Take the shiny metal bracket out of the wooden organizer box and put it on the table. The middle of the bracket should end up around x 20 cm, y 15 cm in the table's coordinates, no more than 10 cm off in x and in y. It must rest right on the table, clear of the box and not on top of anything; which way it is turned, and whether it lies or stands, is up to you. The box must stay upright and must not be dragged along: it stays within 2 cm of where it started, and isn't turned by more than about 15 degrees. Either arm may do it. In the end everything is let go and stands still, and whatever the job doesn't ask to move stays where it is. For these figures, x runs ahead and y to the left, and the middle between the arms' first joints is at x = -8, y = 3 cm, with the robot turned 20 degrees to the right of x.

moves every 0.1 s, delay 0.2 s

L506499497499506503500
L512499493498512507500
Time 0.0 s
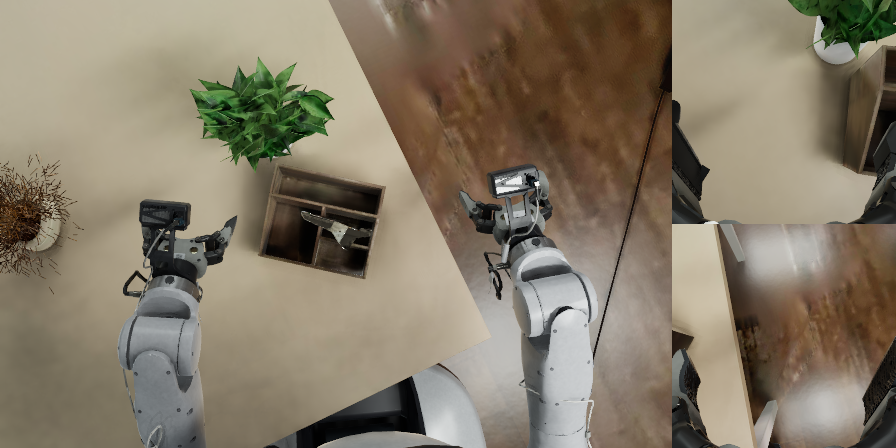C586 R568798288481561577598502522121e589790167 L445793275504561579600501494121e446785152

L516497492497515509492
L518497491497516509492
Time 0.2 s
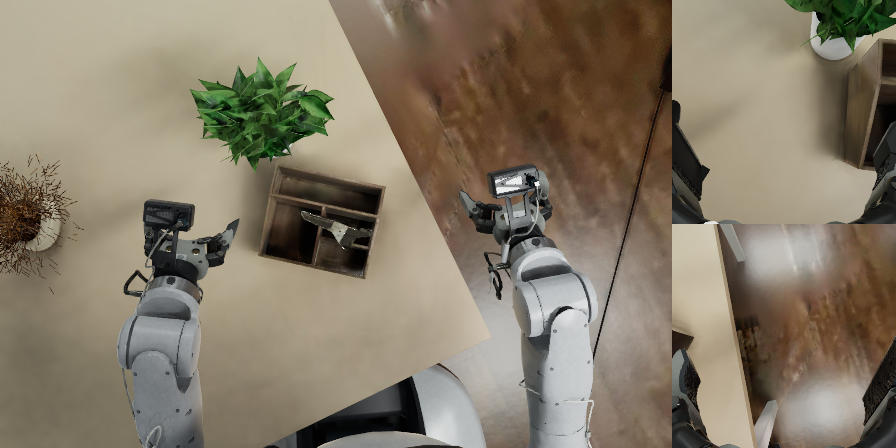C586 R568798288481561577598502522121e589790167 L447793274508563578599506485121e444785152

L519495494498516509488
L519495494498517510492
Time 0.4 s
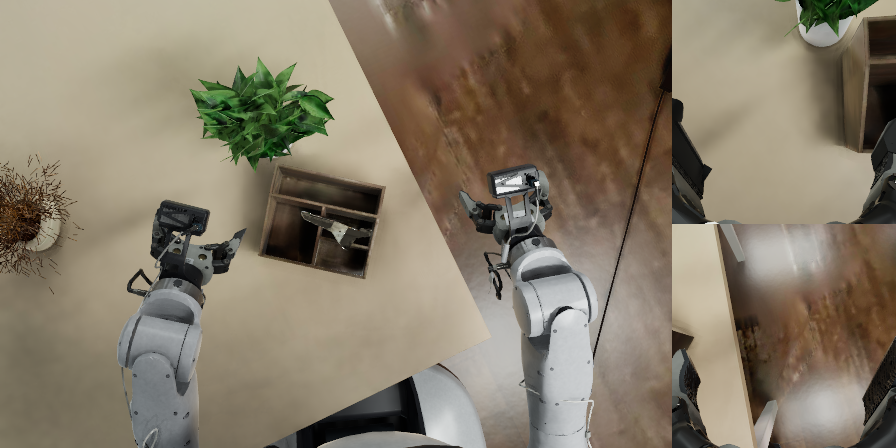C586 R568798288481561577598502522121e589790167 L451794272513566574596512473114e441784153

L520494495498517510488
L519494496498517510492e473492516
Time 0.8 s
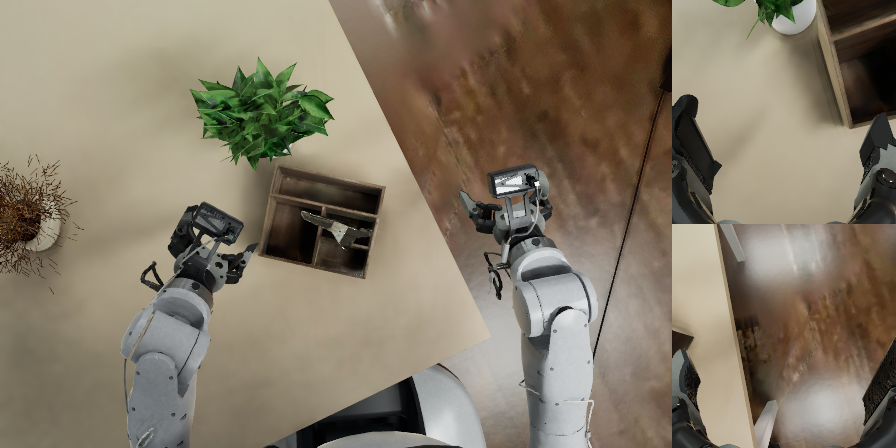C586 R568798288481561577598502522121e589790167 L459793269521571567584522450100e432782157

L520496497497517510488
L519495498498517510492e475486526
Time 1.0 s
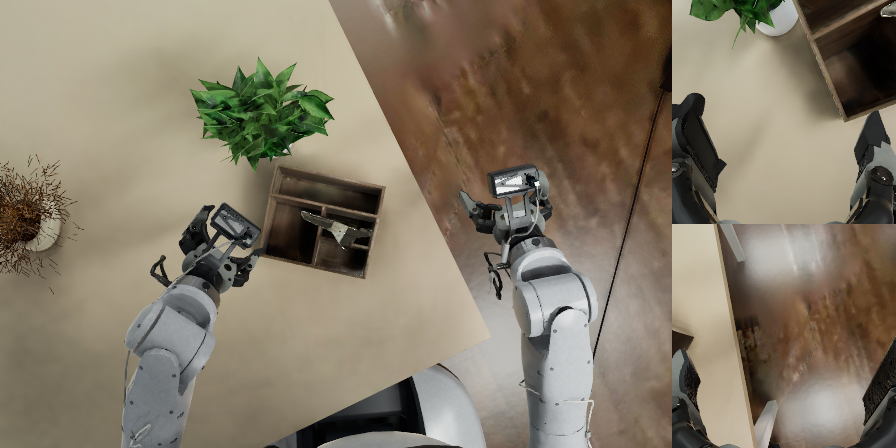C586 R568798288481561577598502522121e589790167 L463793267524575562575527440093e428780160

L520496499498517509488e472482529
L518497500498517511492
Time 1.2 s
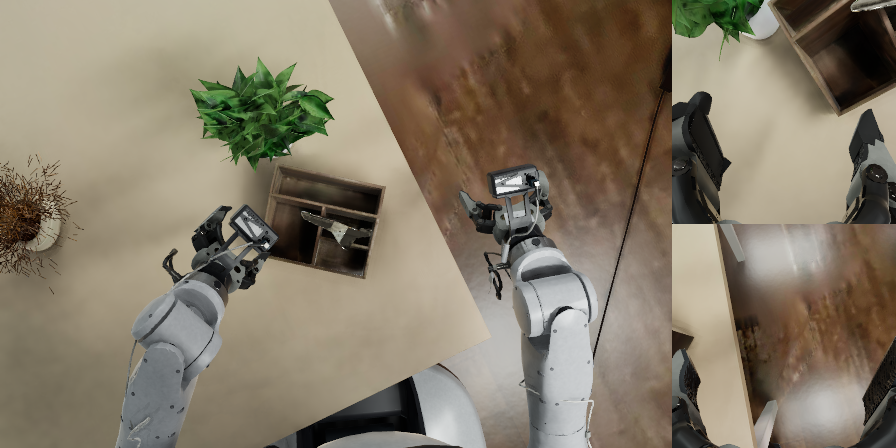C586 R568798288481561577598502522121e589790167 L468792266526577558565530430086e423778165

L519498500497517511489
L520497500497517509492e485481534
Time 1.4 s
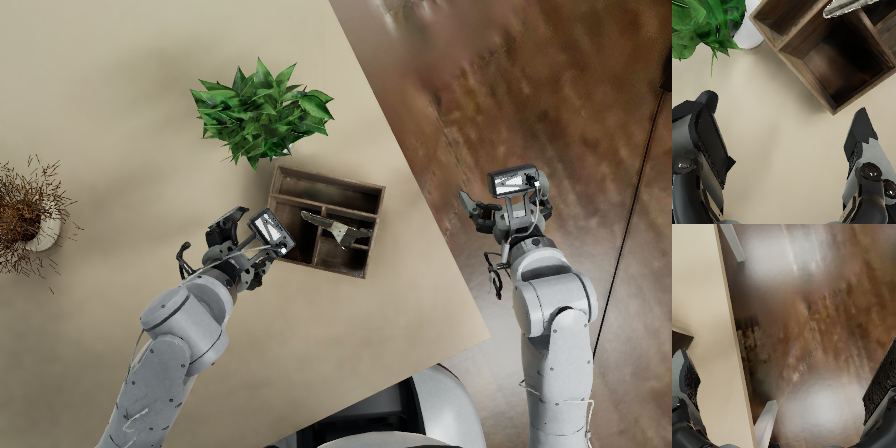C586 R568798288481561577598502522121e589790167 L471792266527580554556532424080e420775170

L520497501498517509488e483477535
L518498502498517511492
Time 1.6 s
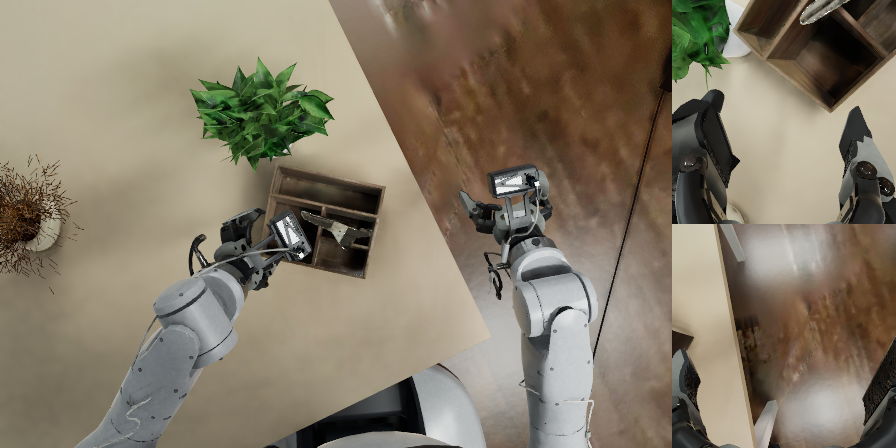C586 R568798288481561577598502522121e589790167 L476792265528584546541533415072e417772177

L520499502498517510489
L520499504498517510492
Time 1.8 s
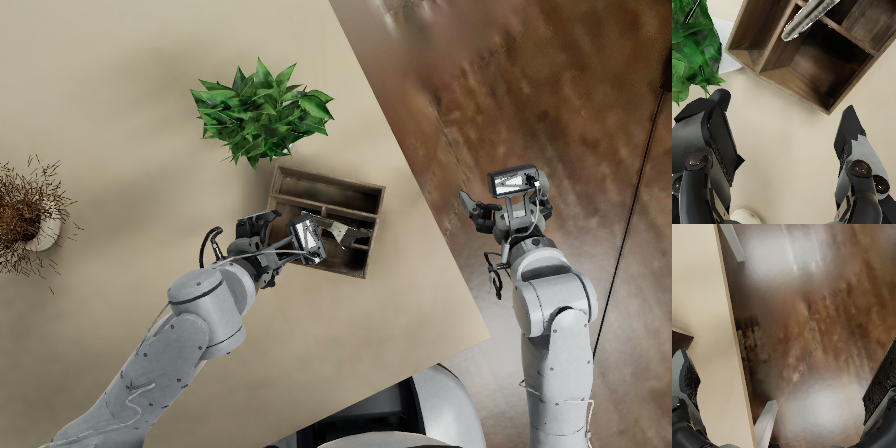C586 R568798288481561577598502522121e589790167 L480793265527587541527534410065e415768184

L518501504498517510488e494468540
L517501505498517511492
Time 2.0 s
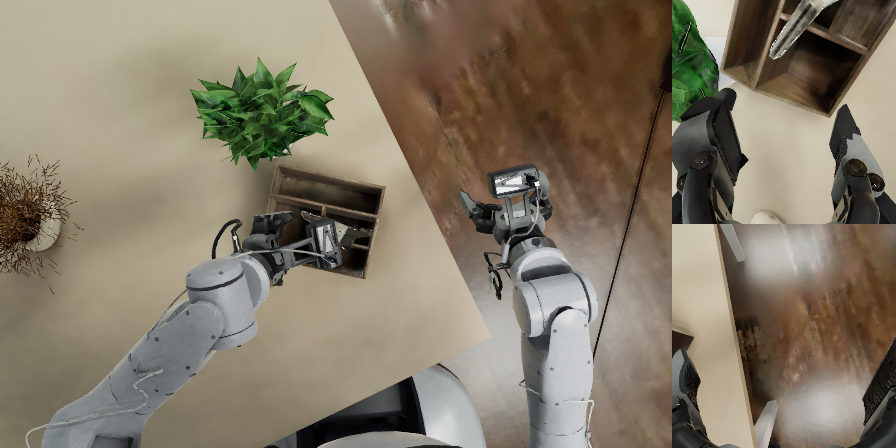C586 R568798288481561577598502522121e589790167 L485793265526590536514533407058e414763192

L516503506498517511495
L517504507498516509500
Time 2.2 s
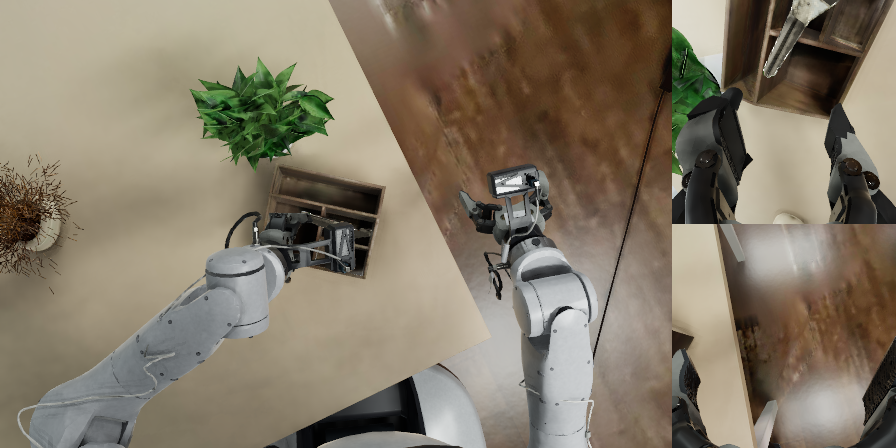C586 R568798288481561577598502522121e589790167 L487794265524592532503532405053e414759197

L510502505499509506500e504478523
L507503506499508505500e503479519
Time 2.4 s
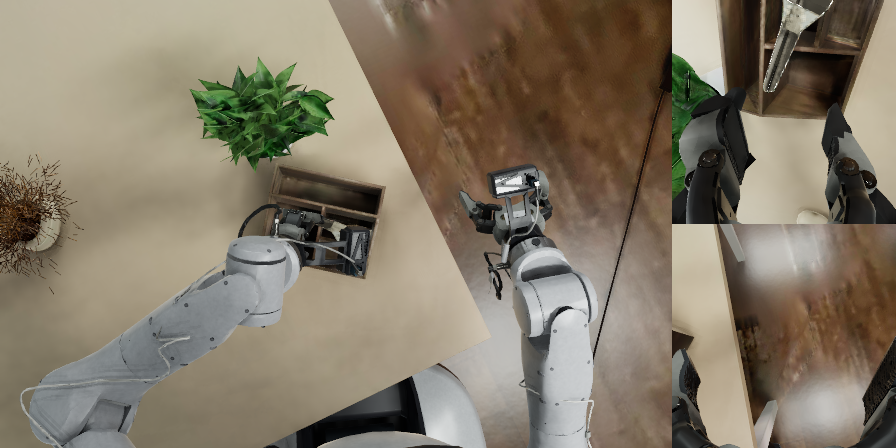C586 R568798288481561577598502522121e589790167 L491795266521594527489530405050e416755203

L505505507499510506500
L507505506499508506500
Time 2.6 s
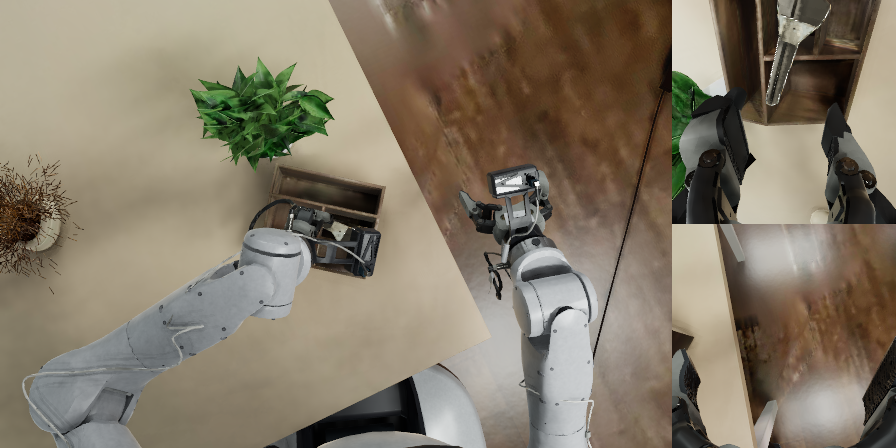C586 R568798288481561577598502522121e589790167 L493796266519595524479528406050e417751208

L506503504499506504500e505482515
L504503504499506503500e501478514
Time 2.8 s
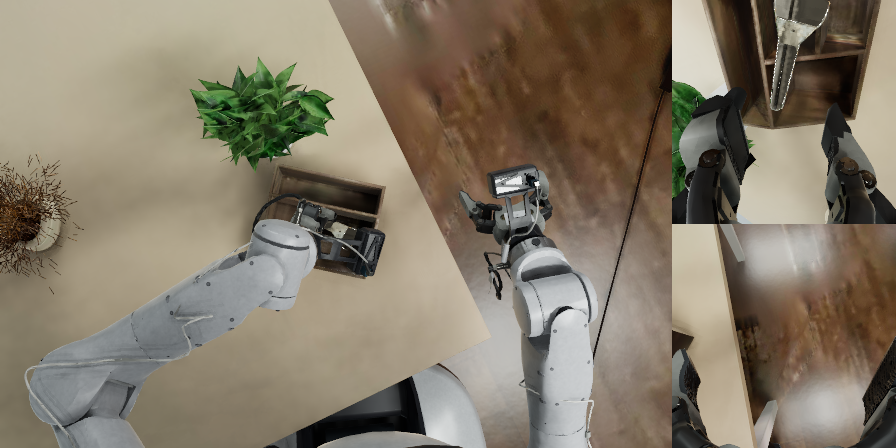C586 R568798288481561577598502522121e589790167 L494798267516596522472526407050e418748211

L499503506500506504500
L500504505499506504500
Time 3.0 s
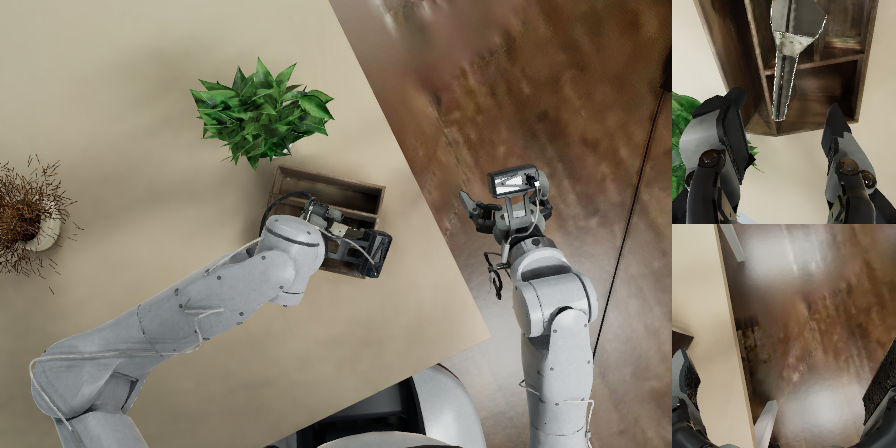C586 R568798288481561577598502522121e589790167 L495799268515597520468524409050e419745214

L502504505499506504500e505484511
L502502504500504502500e502480511
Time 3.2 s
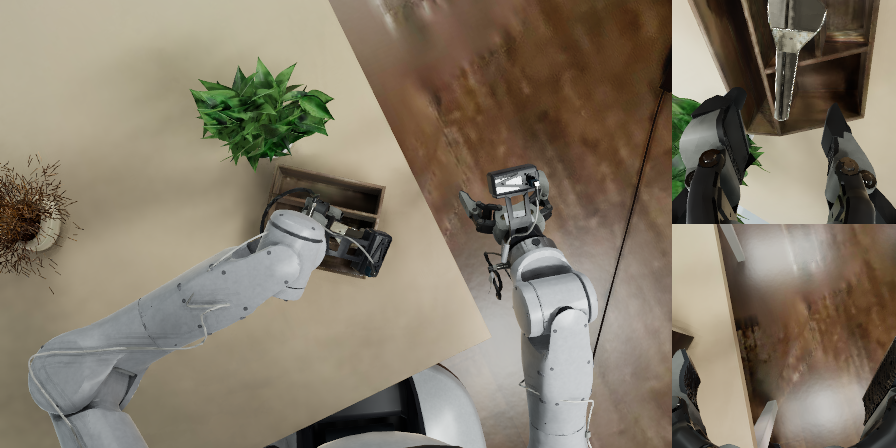C586 R568798288481561577598502522121e589790167 L495800268514597519464523410050e420743215

L499499504
L498498503
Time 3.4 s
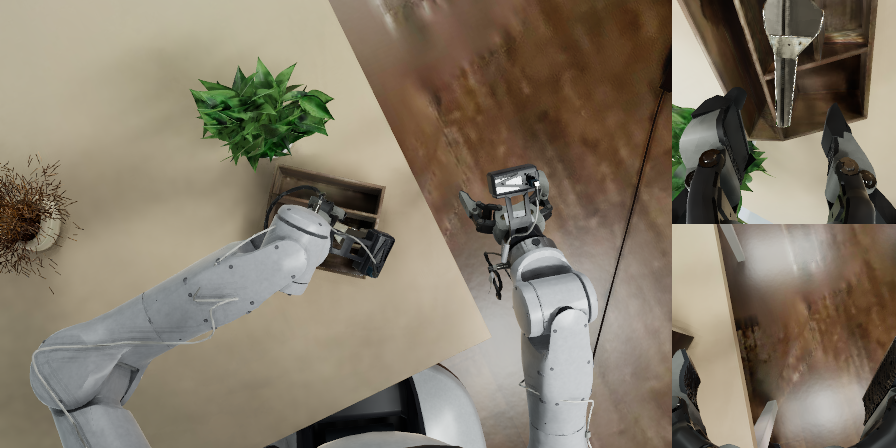C586 R568798288481561577598502522121e589790167 L496801269513598518460521411050e420740217

L499498502
L500498502
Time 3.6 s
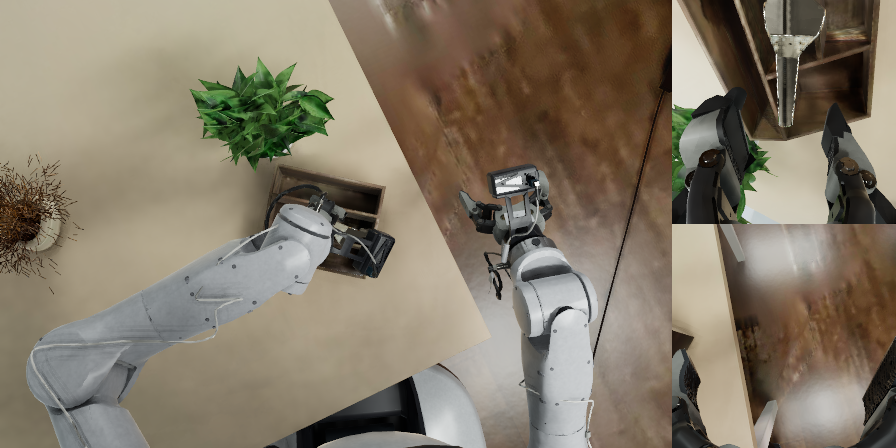C586 R568798288481561577598502522121e589790167 L496801269512598518459521411050e420739218

L500498502
hold
hold
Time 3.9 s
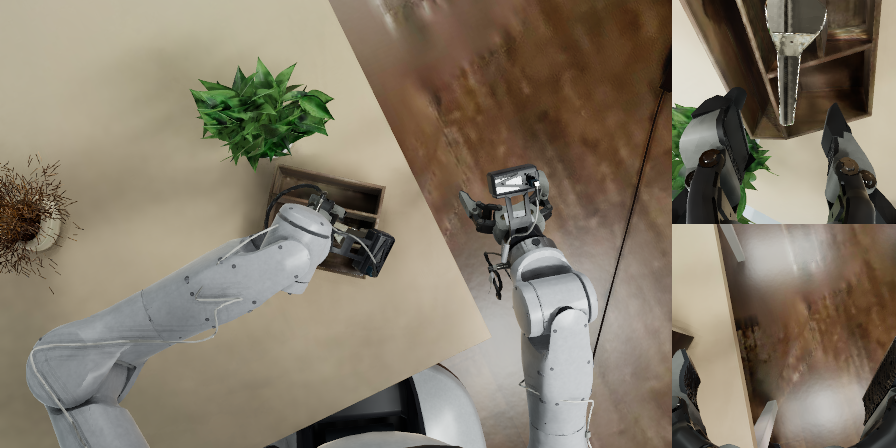C586 R568798288481561577598502522121e589790167 L496801269512598518459522411050e420739218

hold
hold
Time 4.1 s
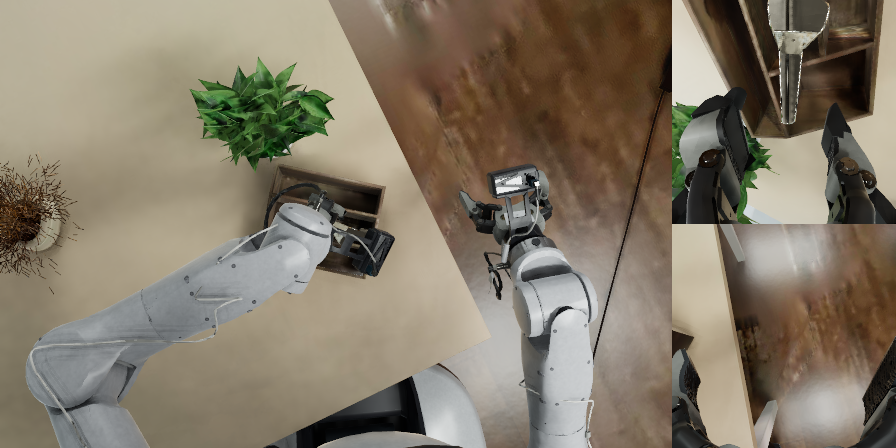C586 R568798288481561577598502522121e589790167 L496800270512598518459522411050e421739218

L502512501
L503521502
L502522498
L502519497498501500494e501493504
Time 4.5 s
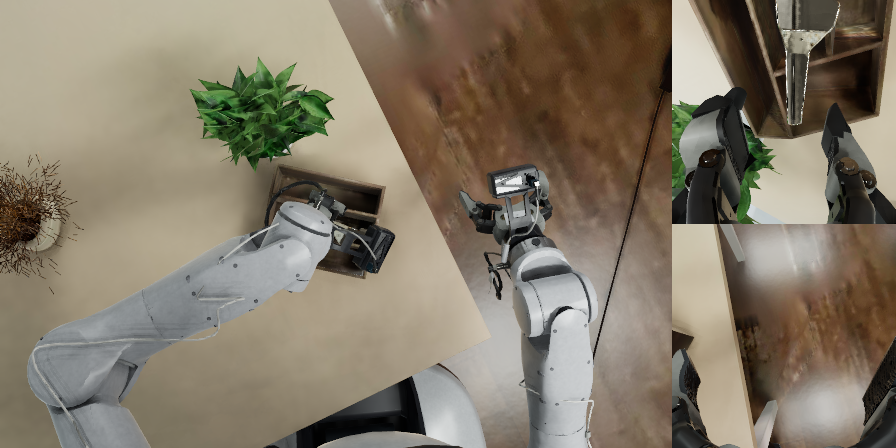C586 R568798288481561577598502522121e589790167 L496803271512597520460523412050e421740218

L502517499499501500494e501488506
L498512503
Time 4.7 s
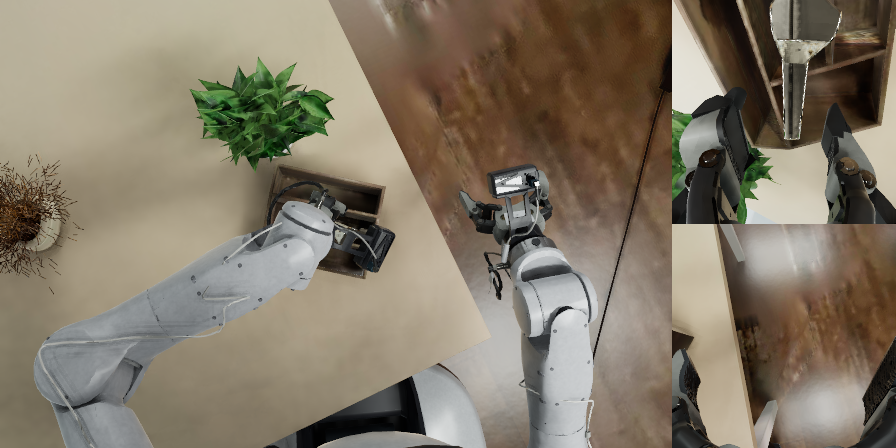C586 R568798288481561577598502522121e589790167 L497808270514597518460522411048e422740218

L500510502
L502509501
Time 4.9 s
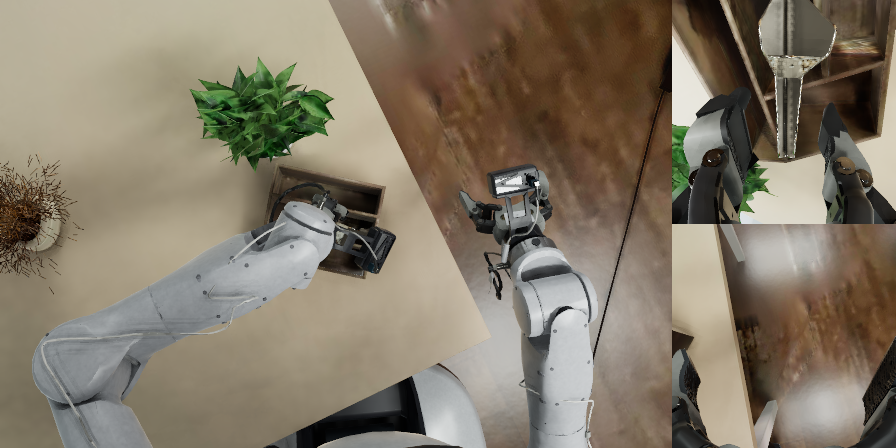C586 R568798288481561577598502522121e589790167 L497810271512597519459522412045e422739219

L501510498e501490505
L501511497e501487506
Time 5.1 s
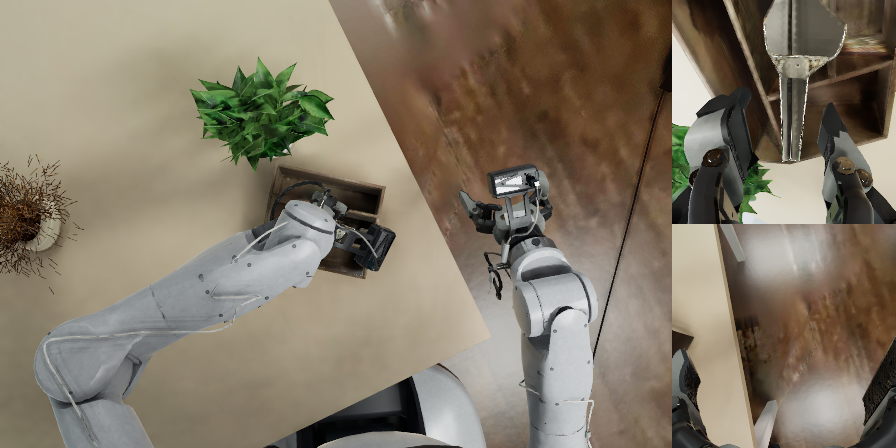C586 R568798288481561577598502522121e589790167 L497811272512597520459523412045e422738219

L498507502
L500506503
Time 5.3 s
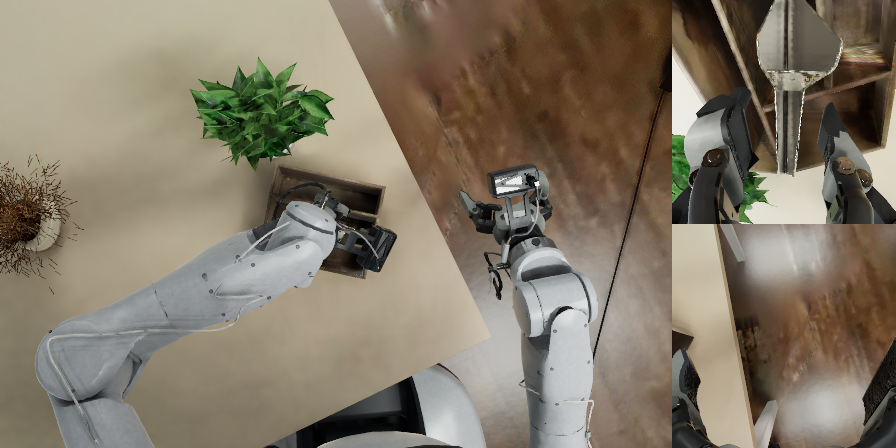C586 R568798288481561577598502522121e589790167 L497813271513597518459522411045e423737220

L501504500500500500460
L501503498499500500460e501495502
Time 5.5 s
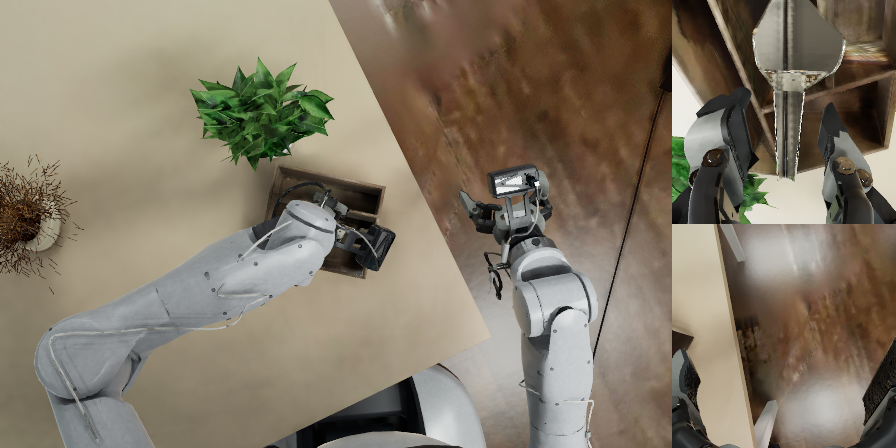C586 R568798288481561577598502522121e589790167 L497814272512597519459522412045e423736221

L501503498499500500469e500495502
L500501499500500500481
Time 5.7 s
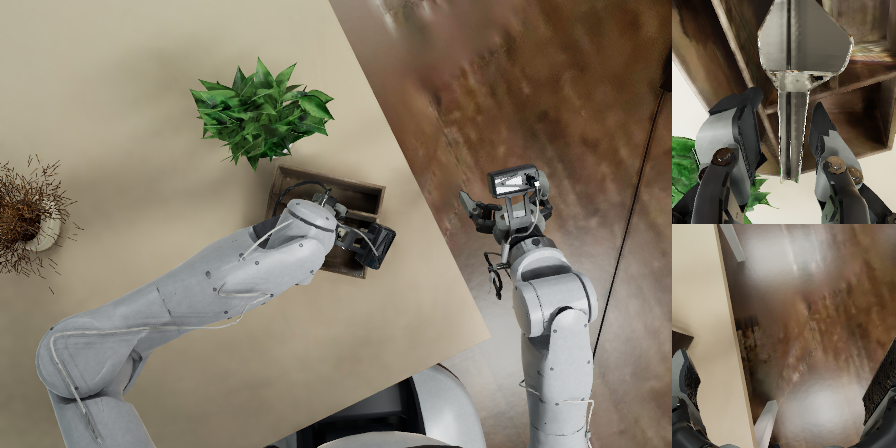C586 R568798288481561577598502522121e589790167 L497814272513597518459522411020e423735221

L500501499500500500481
L500501498500500500481
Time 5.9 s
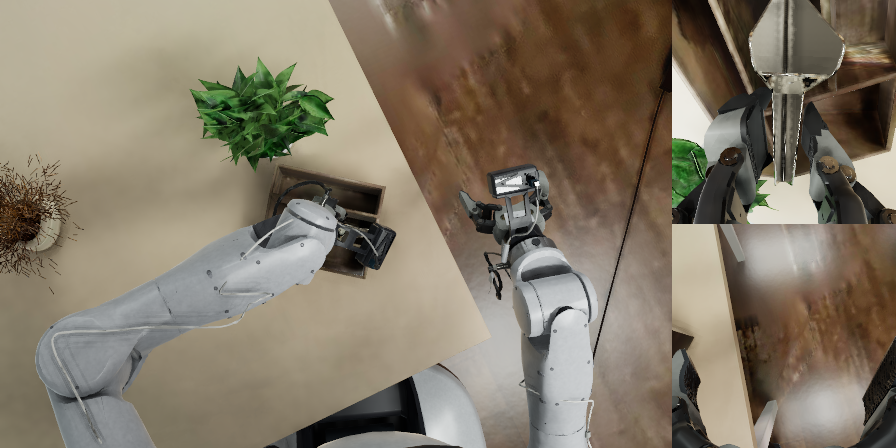C586 R568798288481561577598502522121e589790167 L497814272512597518459522411020e424735221

hold
hold
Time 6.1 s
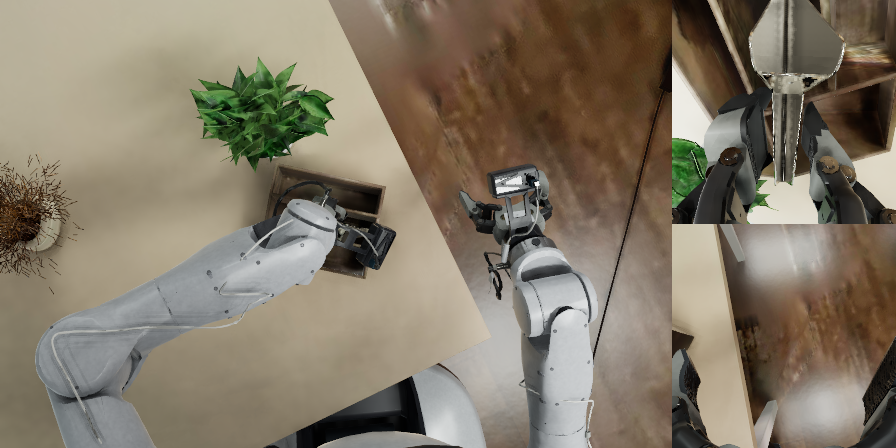C586 R568798288481561577598502522121e589790167 L497814272513597519459522411020e423735221

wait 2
L498492499
L496483499
L494468501
L493458504e489468501
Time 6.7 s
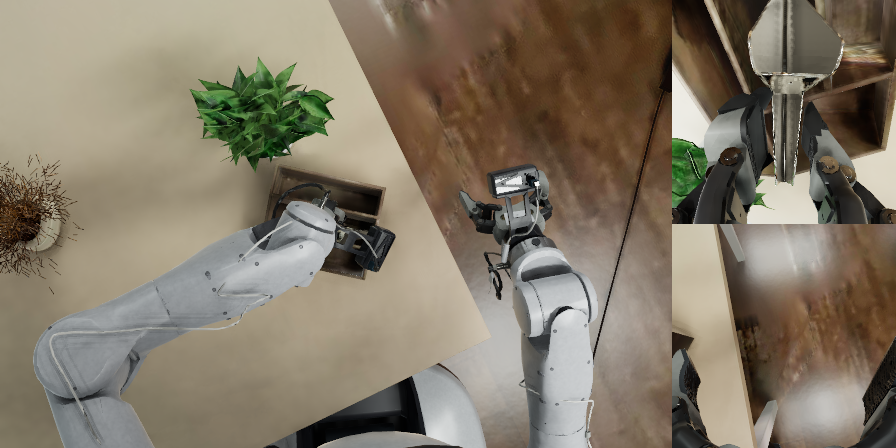C586 R568798288481561577598502522121e589790167 L496813270512598517459521411020e422733221

L491452505e488463501
L489450505
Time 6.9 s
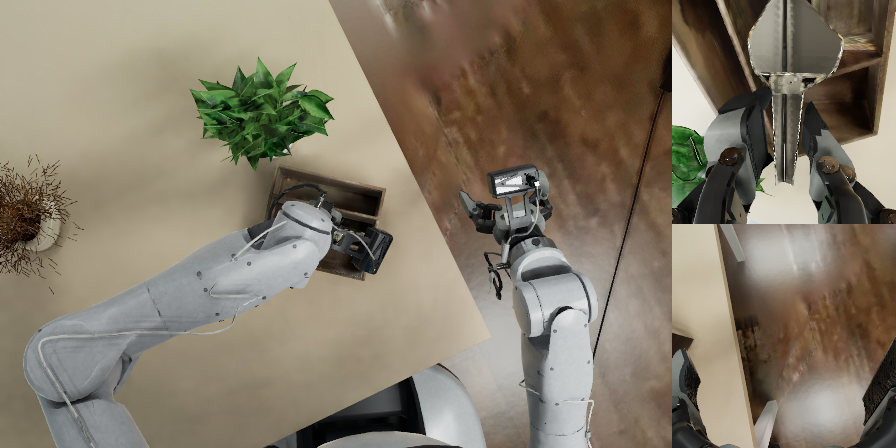C586 R568798288481561577598502522121e589790167 L495805270513598517459520411020e420728221

L490452504
L492454503
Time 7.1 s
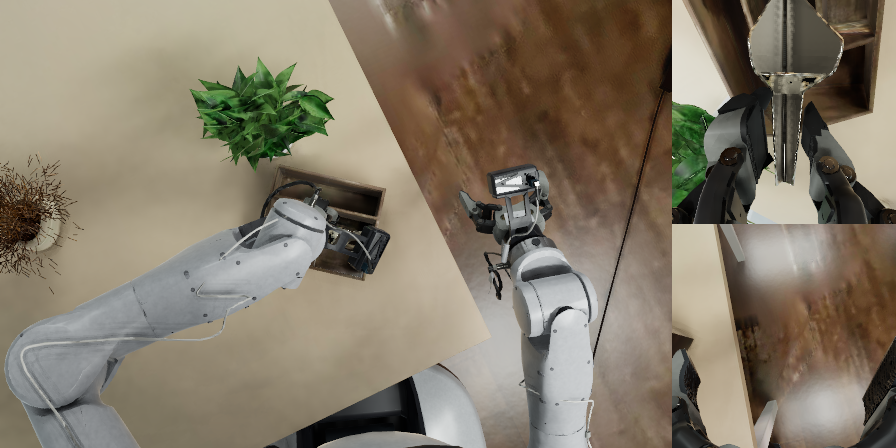C586 R568798288481561577598502522121e589790167 L493796270512598517459520411020e418722220

L495471504
L499487505
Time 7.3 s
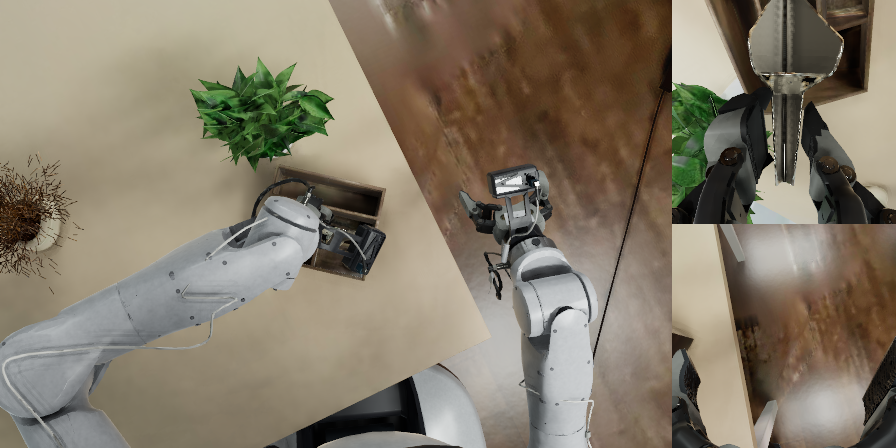C586 R568798288481561577598502522121e589790167 L491788269512598517459520411020e416717220

L500496502
L500496502
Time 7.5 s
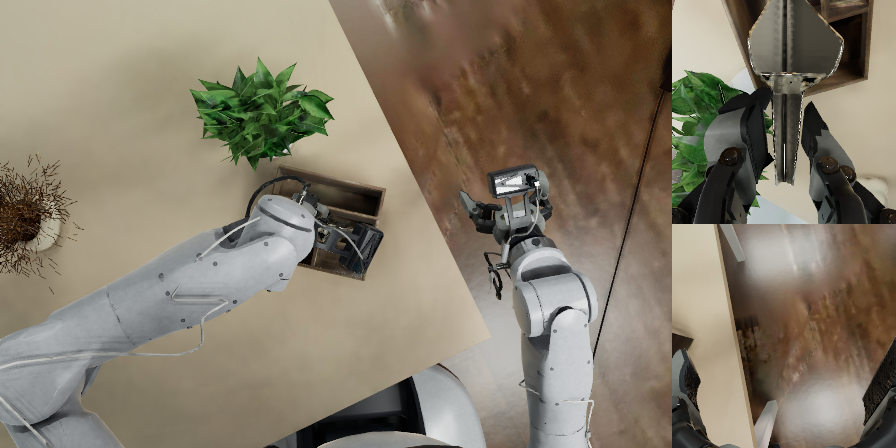C586 R568798288481561577598502522121e589790167 L491786270512598518459521411020e415715219

L500496502
L500496502
L500497502
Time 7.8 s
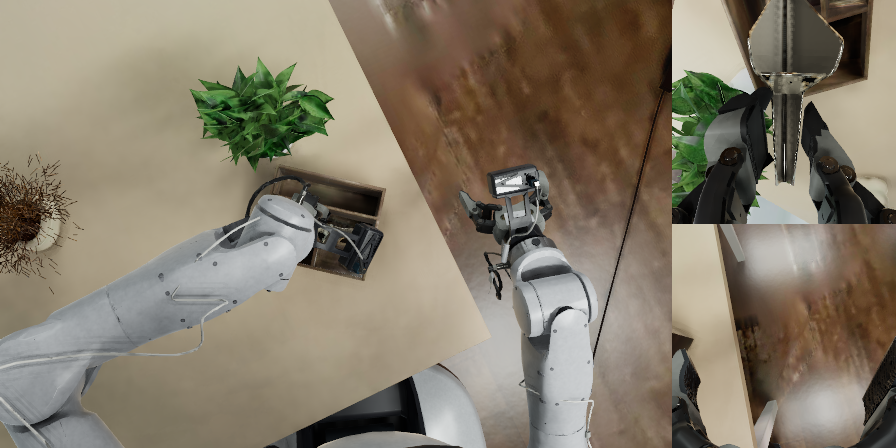C586 R568798288481561577598502522121e589790167 L491786270512598518459521411020e415715219

L500498501
hold
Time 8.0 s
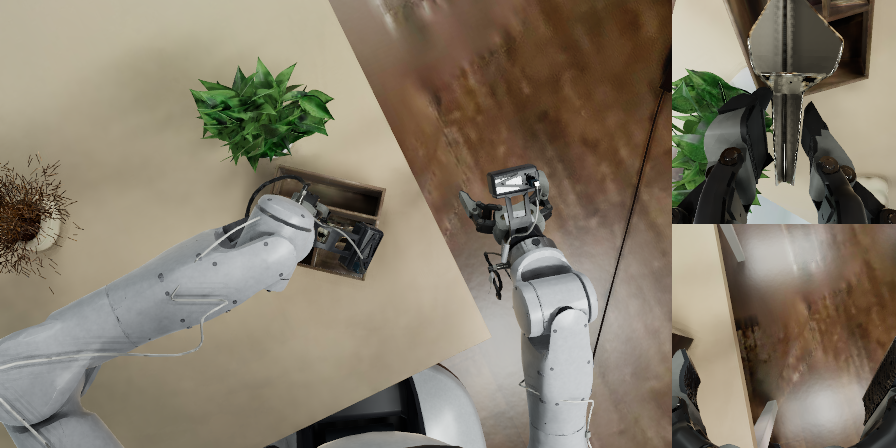C586 R568798288481561577598502522121e589790167 L491785270512598518459522411020e415715219

hold
hold
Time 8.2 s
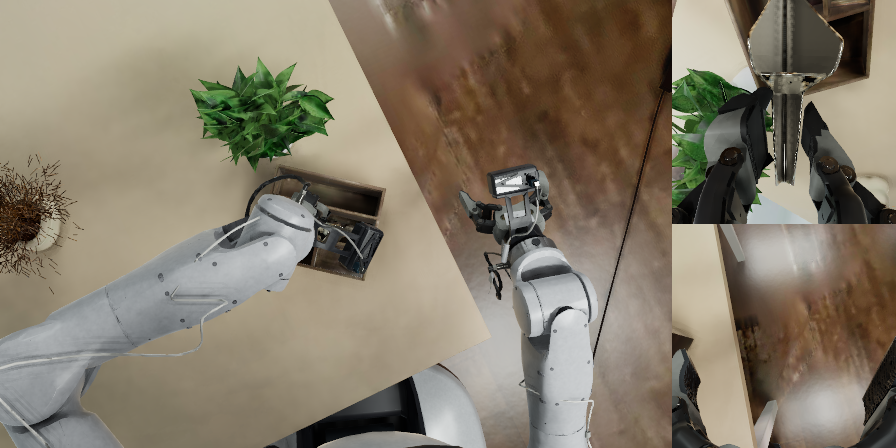C586 R568798288481561577598502522121e589790167 L491785271512598518459522411020e414715219

hold
L491500488499498497490
L482501476498495494490
L483503477497495495490
L484508474496494493490
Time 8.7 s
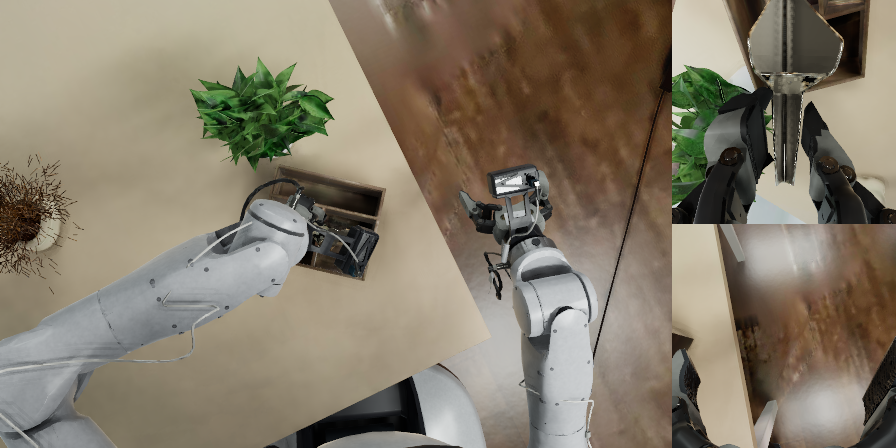C586 R568798288481561577598502522121e589790167 L487784267516597519463524410020e410715215

L482510471495492491490
L479512471495492491490
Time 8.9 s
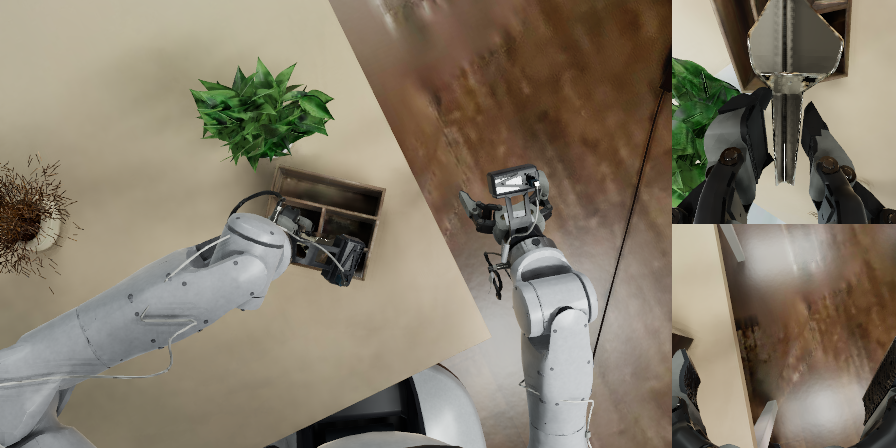C586 R568798288481561577598502522121e589790167 L484784262520596518468523408020e405716210

L481512471495492490490
L480514470495490489490
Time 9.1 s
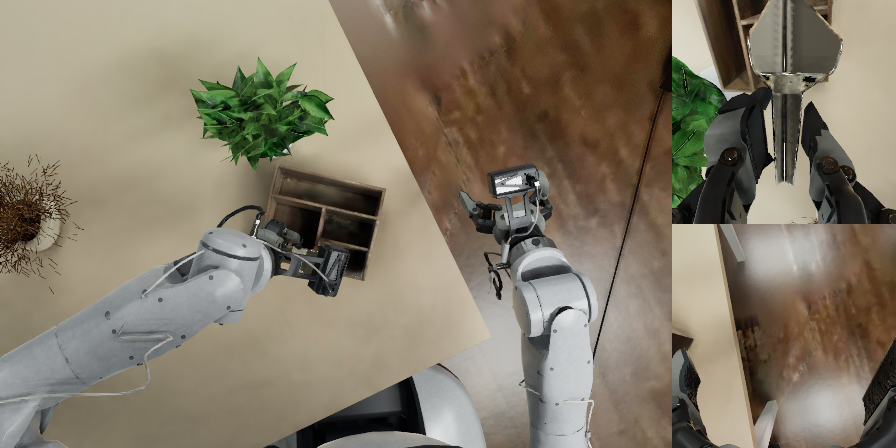C586 R568798288481561577598502522121e589790167 L480786257525595516475522406020e399717203

L485513476496492492490
L485514476495492491490
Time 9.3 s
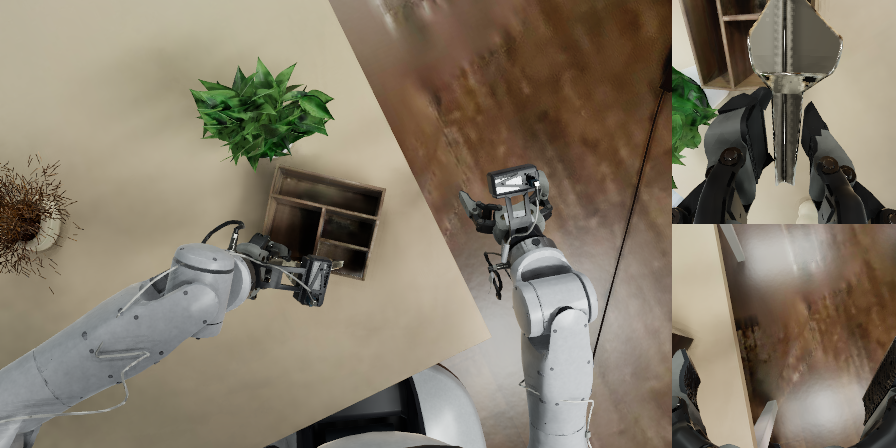C586 R568798288481561577598502522121e589790167 L476788252532594516483522404020e394718195

L483516473494490488490
L484515480495492493490
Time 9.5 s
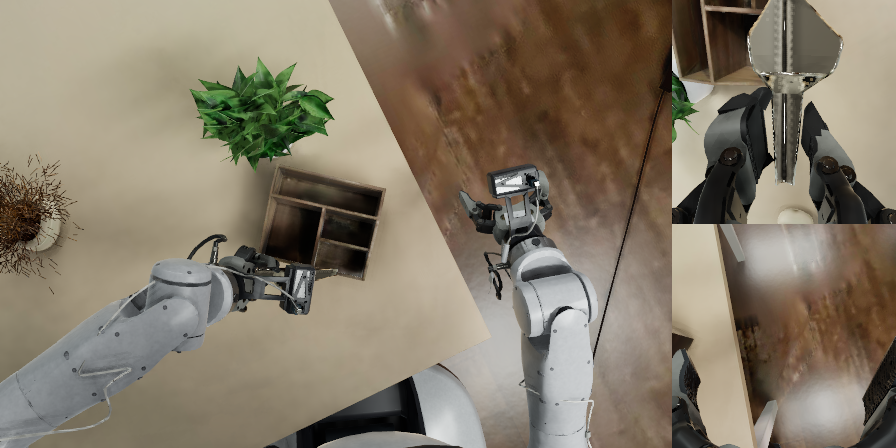C586 R568798288481561577598502522121e589790167 L474789248537592515490520403020e390719187

L486516479495492493490
L486518474495490488490
